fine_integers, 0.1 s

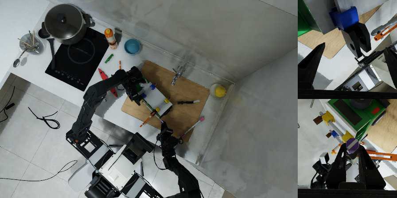R 340 -28 165, 60 60 -53, -69 6 -72, 17. L 356 198 158, -8 -51 -86, -38 -78 50, 92. Camera 237 8 1458, 12 10 -99, 65 -76 1
33992,-2800,16528,-16624,13332,-1368,1668,35632,19792,15840,25457,-5364,319,9209

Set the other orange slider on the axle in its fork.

34110,-2334,16509,-16649,13308,-1257,0,35502,19760,15764,25511,-5326,219,9298
